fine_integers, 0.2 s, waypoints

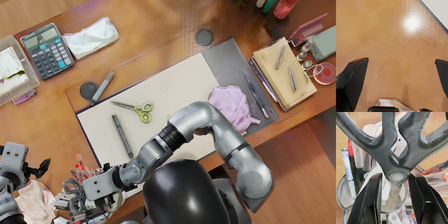R 145 219 145, 5 86 -50, 100 -6 -2, 26. L 293 330 109, 44 -35 -83, -62 -78 1, 73. Camera 107 15 944, 18 -8 -98, -42 -91 0
14548,21924,14527,-16493,-15329,-9310,2600,29262,33035,10894,26686,-9266,8161,7267

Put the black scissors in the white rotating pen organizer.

14563,21813,13567,-16421,-15406,-9285,26,29232,33060,10866,26691,-9256,8153,7397
